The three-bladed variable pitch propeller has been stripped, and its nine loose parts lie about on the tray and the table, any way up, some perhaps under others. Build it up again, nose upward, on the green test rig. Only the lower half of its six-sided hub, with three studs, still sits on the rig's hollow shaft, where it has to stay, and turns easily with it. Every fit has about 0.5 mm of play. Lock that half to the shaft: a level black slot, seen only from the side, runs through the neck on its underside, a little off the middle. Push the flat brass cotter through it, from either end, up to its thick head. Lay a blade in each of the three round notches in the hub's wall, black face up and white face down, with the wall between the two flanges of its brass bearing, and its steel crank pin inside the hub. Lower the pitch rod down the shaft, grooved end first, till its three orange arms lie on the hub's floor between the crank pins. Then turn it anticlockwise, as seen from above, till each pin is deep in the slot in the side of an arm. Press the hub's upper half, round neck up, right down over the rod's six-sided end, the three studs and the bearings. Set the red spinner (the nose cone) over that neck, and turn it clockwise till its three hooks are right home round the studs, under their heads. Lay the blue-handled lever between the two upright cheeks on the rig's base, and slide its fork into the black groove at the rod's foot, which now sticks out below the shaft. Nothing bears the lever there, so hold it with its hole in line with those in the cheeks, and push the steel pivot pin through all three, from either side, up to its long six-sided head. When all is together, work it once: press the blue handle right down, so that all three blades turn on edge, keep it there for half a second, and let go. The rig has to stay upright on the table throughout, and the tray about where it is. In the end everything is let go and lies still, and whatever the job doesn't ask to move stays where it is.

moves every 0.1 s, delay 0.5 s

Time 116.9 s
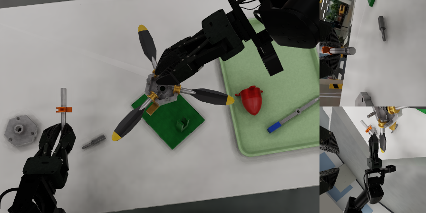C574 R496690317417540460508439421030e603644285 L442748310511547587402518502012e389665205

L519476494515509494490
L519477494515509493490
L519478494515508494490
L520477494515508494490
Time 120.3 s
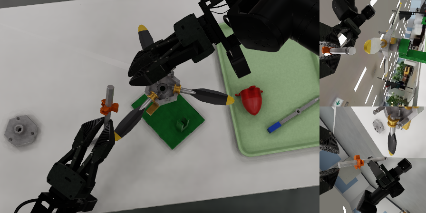C574 R483694317416535458514441421030e594649288 L473711303550476583420522555012e397683205

R494503496501499499500
R493503495
R493504496
R494505496
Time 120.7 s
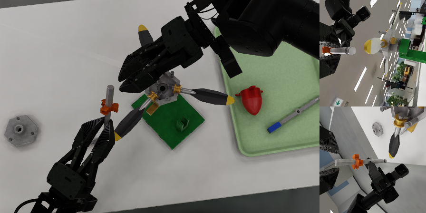C574 R479693315419542459515447416030e592647289 L473711303550476583420522555012e397683205

R494505496
R495504496
R497503497500500500470
R498502498500500500470
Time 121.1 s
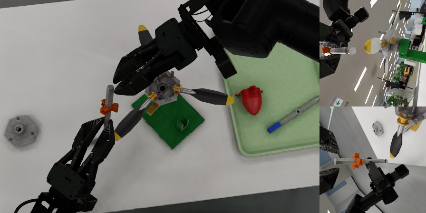C574 R476694314419543459515448416030e591647289 L473711303550476583420522555012e397683205

R499501499500500500479
R500501500500500500487
R500501500500500500487
R500501500500500500487
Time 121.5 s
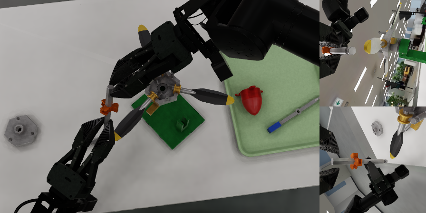C574 R475695313420543459515448416021e590647289 L473711303550476583420522555012e397683205

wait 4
L500500500500500500514
L500500500500500500514
L500500500500500500512
L500501500500500500505
hold
hold
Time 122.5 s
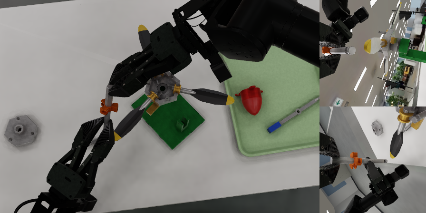C574 R475695312420543459515448416013e590647289 L473711303550476583420522555012e397683205

hold
hold
L495503493
L491504487
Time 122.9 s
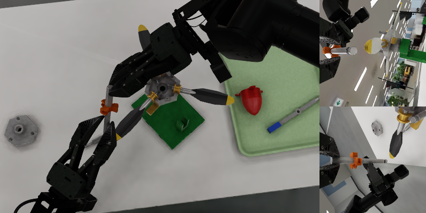C574 R475696312420543459515448416013e590647289 L473710303550475583420522555024e397683205

L491507485
L495505491
L496504493
L495503492
L496505491
L496505492
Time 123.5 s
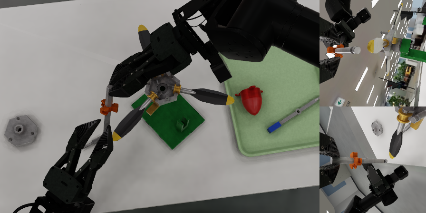C574 R475696312420543459515448416013e590647289 L471711300550475583420522555024e397682204

L496504493
L496504493
L497504493
L498503495
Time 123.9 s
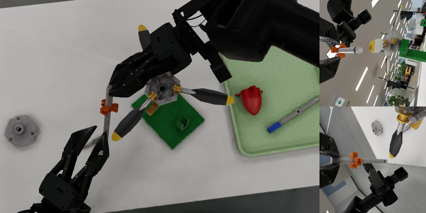C574 R475696312420543459515448416013e590647289 L469712297550475583420522555024e397681202

L499502497
L500502498
L500502499
hold
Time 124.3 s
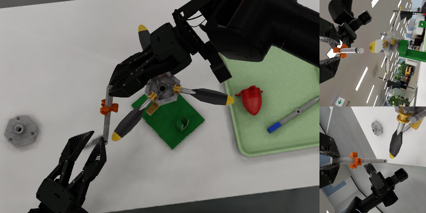C574 R475696312420543459515448416013e590647289 L468712295550475583420522555024e396681202

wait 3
R507495503503504499490
R513490506505509498490
R519484508507513497490
R520483509508514495490
R520484508509514495490 L504498509498497497500
R519485507509514495490 L508496517496495494500
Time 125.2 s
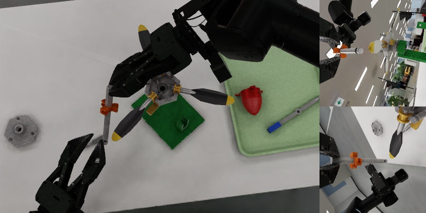C574 R475696313419545462512450415013e593646288 L468713294550475583420522555024e396681201

R519487506509514493490 L512491522496493490500
R518487506509514493490 L511490525495491488500
R517486506509513493490 L512490524494490487500
R519489507509513492490 L511490522495490487500
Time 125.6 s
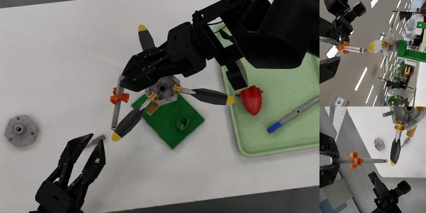C574 R482690317417553485491460409013e604643285 L467714295548476584419524553024e397682202

R519489507510513491490 L510490522495491487500
R520490507510512491490 L510491522494491488500
R519495506509510492490 L510490522495491488500
R517500506507508493490 L510490520496492489500
